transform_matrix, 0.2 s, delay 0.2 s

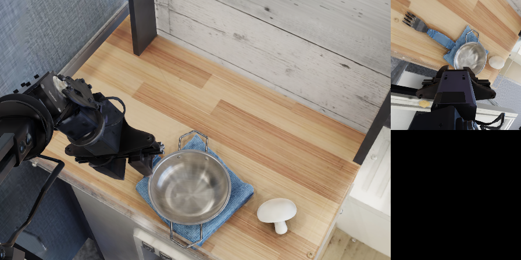R 210 63 89, 24 -26 -94, 44 -83 34, 30. Camera 14 -140 616, 44 27 -86, 53 -85 0
matrix: 0.866 0.437 0.242 0.210 0.492 -0.832 -0.258 0.063 0.088 0.342 -0.935 0.089; gripper: 0.030

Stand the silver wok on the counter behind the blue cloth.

matrix: 0.853 0.487 0.189 0.211 0.522 -0.797 -0.303 0.063 0.003 0.357 -0.934 0.078; gripper: 0.027
